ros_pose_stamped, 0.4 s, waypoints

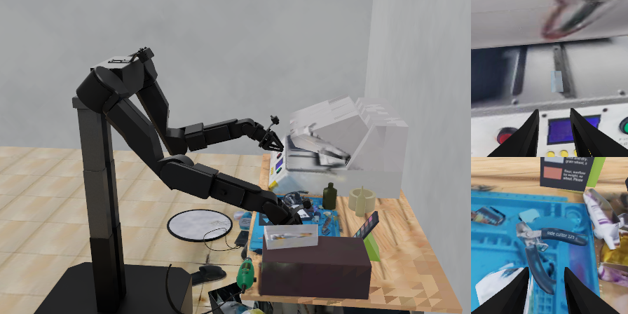R 683 -273 27, 70 4 -72, 5 -100 0, 38. L 586 283 145, 85 -3 -53, -3 -100 0, 33. Camera 625 -1760 846, -11 93 -34, 99 11 0
right_pose: {position: {x: 0.6825, y: -0.2734, z: 0.0272}, orientation: {x: -0.926, y: -0.022, z: -0.377, w: 0.011}}
right_gripper: {position: 0.0381}
left_pose: {position: {x: 0.5864, y: 0.2828, z: 0.1449}, orientation: {x: 0.875, y: -0.016, z: 0.484, w: 0.006}}
left_gripper: {position: 0.0333}

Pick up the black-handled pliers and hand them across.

right_pose: {position: {x: 0.6797, y: -0.2723, z: 0.0230}, orientation: {x: -0.928, y: -0.025, z: -0.371, w: 0.012}}
right_gripper: {position: 0.0393}
left_pose: {position: {x: 0.5873, y: 0.2786, z: 0.1577}, orientation: {x: 0.866, y: -0.018, z: 0.500, w: 0.010}}
left_gripper: {position: 0.0336}
